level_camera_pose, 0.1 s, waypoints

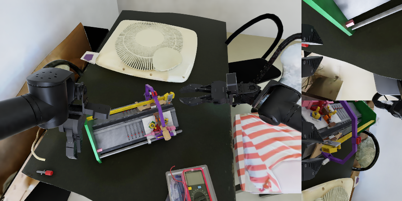R 137 583 439, -90 38 21, 13 -22 97, 33. L -269 602 198, -17 89 -42, 0 -42 -91, 25. Camera 750, 0 82 58, 100 0 0
R534646360410538521513478597033 L433651300483589458500458409025

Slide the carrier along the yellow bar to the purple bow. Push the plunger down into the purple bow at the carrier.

R535644363412547509499479598034 L423657294479587456496454411026
